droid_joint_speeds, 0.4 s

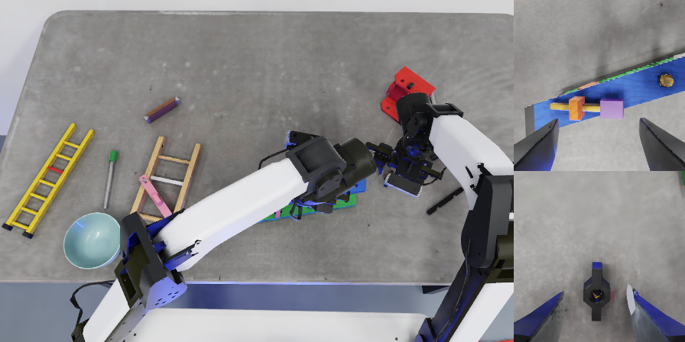R joints 3 114 81 -55 -1 -150, 376 -286 25, 0 0 -100, 45 89 0, 42. L joints -59 127 127 -86 -18 -51, 275 -47 152, 27 10 -96, -12 -98 -13, 53. Camera 13 15 839, 41 1 -91, 2 -100 0

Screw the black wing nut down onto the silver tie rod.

[0.00, 0.04, -0.05, 0.08, 0.00, 0.00, 0.52, 0.00, 0.00, 0.00, 0.00, 0.00, 0.00, 0.39]
